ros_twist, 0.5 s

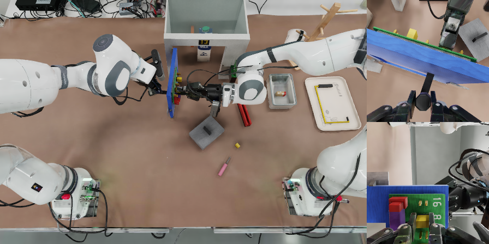R 366 44 222, 7 100 -2, -3 2 100, 21. L 380 139 211, 9 -36 -93, -97 -24 0, 23. Camera -89 21 1043, 35 1 -94, 0 -100 -1

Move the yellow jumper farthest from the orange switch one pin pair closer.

right_twist: {linear: {x: 0.000, y: 0.003, z: 0.000}, angular: {x: 0.00, y: 0.00, z: 0.00}}
right_gripper: {position: 0.000}
left_twist: {linear: {x: 0.000, y: 0.000, z: 0.002}, angular: {x: 0.00, y: 0.00, z: 0.01}}
left_gripper: {position: 0.000}
